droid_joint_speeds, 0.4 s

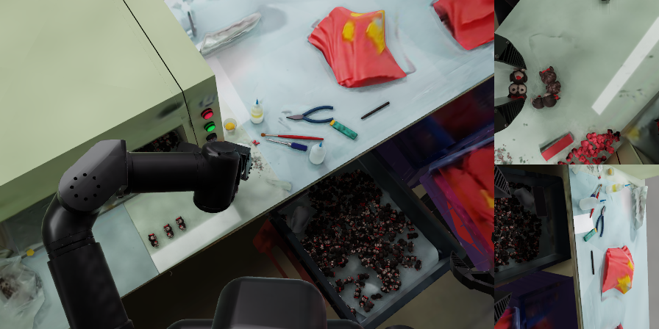R joints 36 -25 -78 -153 -27 69 71, 261 -436 201, 76 31 -58, 39 -92 2, 94. L joints -111 22 -118 -107 -135 -53 48, 432 78 38, 0 0 -100, 95 -30 0, 31. Camera 51 16 1142, 38 2 -92, 1 -100 -2

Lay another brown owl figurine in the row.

[0.00, 0.00, 0.00, 0.00, 0.00, 0.00, 0.00, 0.00, 0.01, 0.07, 0.05, -0.07, 0.09, -0.10, -0.11, 0.79]
